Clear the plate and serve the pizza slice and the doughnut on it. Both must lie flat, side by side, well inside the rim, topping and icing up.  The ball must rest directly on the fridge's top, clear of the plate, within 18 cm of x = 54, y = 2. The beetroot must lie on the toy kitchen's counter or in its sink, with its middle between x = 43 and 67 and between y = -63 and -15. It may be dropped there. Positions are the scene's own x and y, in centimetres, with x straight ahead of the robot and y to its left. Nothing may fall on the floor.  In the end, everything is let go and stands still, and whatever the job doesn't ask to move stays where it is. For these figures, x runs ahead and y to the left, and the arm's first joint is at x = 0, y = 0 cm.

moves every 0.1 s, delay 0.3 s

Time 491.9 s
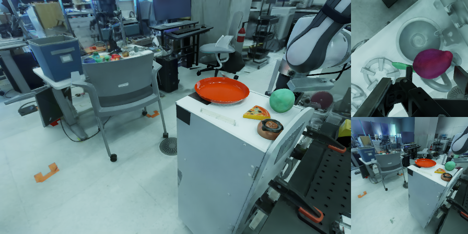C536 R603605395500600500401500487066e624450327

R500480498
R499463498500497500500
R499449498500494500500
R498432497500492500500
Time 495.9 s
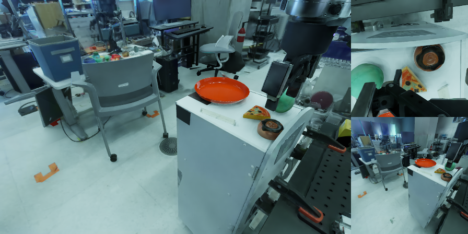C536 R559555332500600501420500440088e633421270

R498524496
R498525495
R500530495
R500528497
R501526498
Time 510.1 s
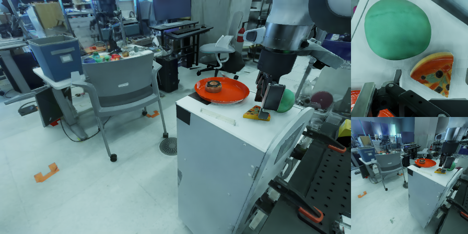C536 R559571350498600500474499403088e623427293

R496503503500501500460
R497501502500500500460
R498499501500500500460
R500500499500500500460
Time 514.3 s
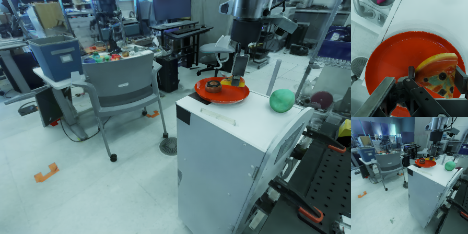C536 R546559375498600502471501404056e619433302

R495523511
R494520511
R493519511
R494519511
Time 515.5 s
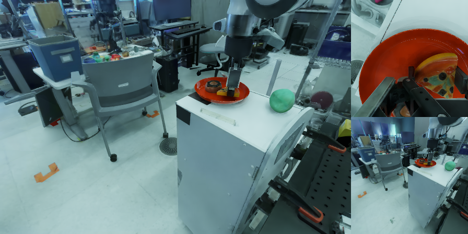C536 R545569377500600499472499404056e616438309

R497507506
R498504503
hold
hold
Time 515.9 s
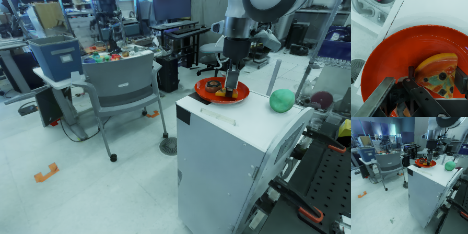C536 R544571380500600500473500404056e615440311

R501498499
R501498499
R502498499
R502498499
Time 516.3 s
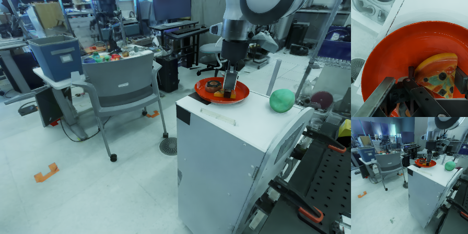C536 R544572380500600500473500404056e614440312

R502498499
R502498499
R502498498
R501498498
R501498498
R501498498
R501498498
R502499498
R502499498
R502500498
R502500498
R501500498
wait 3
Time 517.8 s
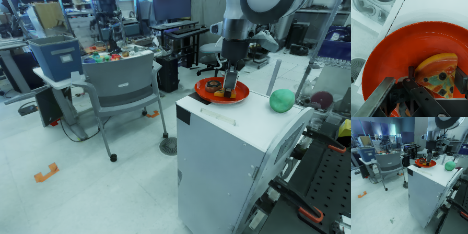C536 R544571380500600500473500404056e614440311

hold
R500500500500500500532
R500500500500500500532
R500499500500500500532
R500499500500500500525
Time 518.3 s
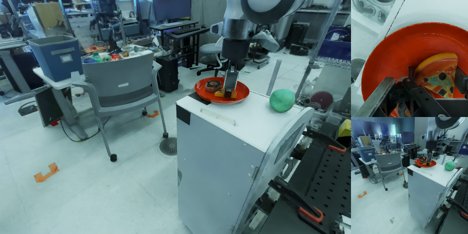C536 R544571380500600500474500404056e615440311

R500490500500500500517
R500481500500500500508
R501466499
R501453497
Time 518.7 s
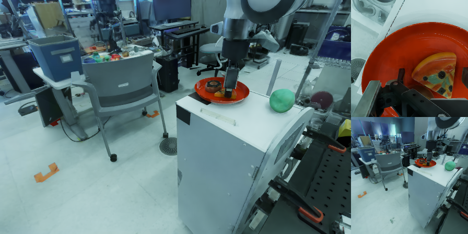C536 R544571380500600500474500404088e615439310

R503446493
R505443490
R508450487497500502500
R511459485497500502500
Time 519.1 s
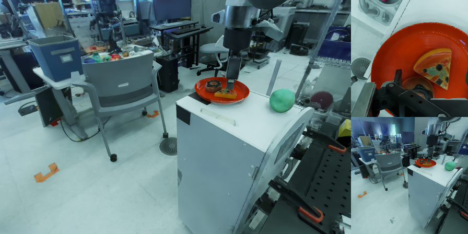C536 R544560380501600502473502404088e617436306

R509476488497499502500
R506489491
R502498494
R500502496497499501500
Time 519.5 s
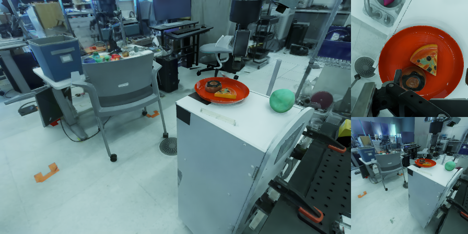C536 R547546378501600502472502404088e621431299

R499502497497499502500
R498501498
R498501499
hold
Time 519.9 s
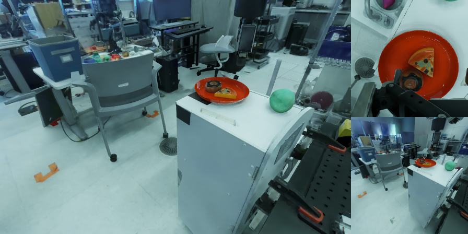C536 R548545376501600501473502404088e622429297

hold
R498501500
R498501501
hold
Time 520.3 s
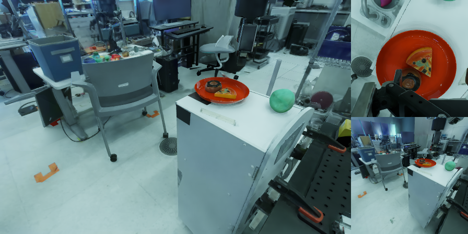C536 R548545376499600500474500404088e622429297

hold
hold
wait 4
R499500502
hold
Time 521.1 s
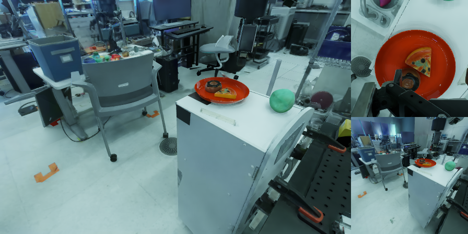C536 R548545376499600499474499404088e622429297

hold
hold
hold
hold
hold
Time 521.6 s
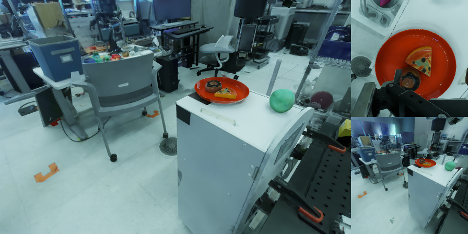C536 R547545376499600499474499404088e622429298

hold
hold
hold
hold
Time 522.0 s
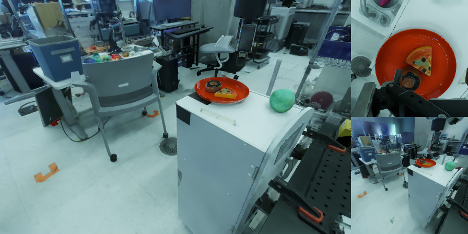C536 R547545376499600499474499404088e622430298

hold
hold
hold
hold
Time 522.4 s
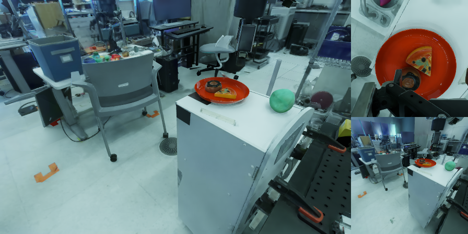C536 R547545376499600499474499404088e622430298

hold
hold
hold
hold
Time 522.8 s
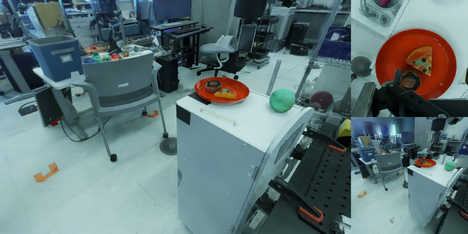C536 R547545376499600499474499404088e622430298

done
